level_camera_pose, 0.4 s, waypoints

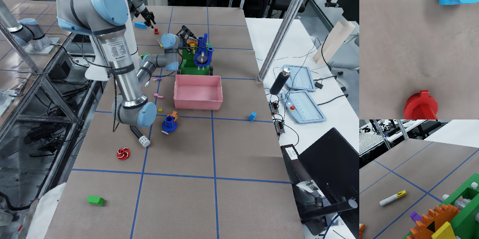R 53 738 1137, 38 55 74, 69 36 -62, 65. L -248 929 1744, 46 88 9, 38 -29 88, 48. Camera 1012, 0 82 57, 100 0 0
R513684534538555574569536438065 L438732686546588509538471588048

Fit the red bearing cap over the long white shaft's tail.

L439735686548587510486496599048
